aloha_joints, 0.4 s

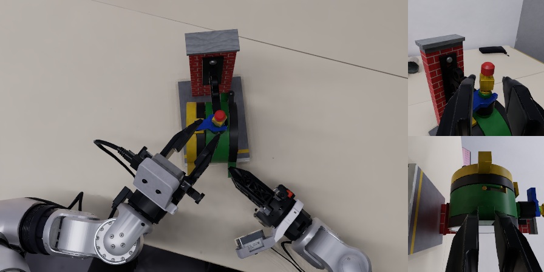R joints -10 -47 24 -3 -61 -38 -25, 247 -59 96, 50 87 3, -1 -2 100, 14. L joints -41 42 -52 -52 -55 24 62, 276 -7 211, 89 -46 1, -46 -89 1, 25. Camera 142 -30 848, 20 4 -98, 18 -98 0
[-0.717, 0.731, -0.901, -0.911, -0.953, 0.426, 1.075, 0.31, -0.179, -0.818, 0.414, -0.045, -1.059, -0.663, -0.430, 0.17]

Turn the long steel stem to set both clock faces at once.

[-0.783, 0.668, -0.883, -0.777, -0.965, 0.416, 1.011, 0.32, -0.179, -0.818, 0.414, -0.045, -1.059, -0.663, -0.430, 0.00]
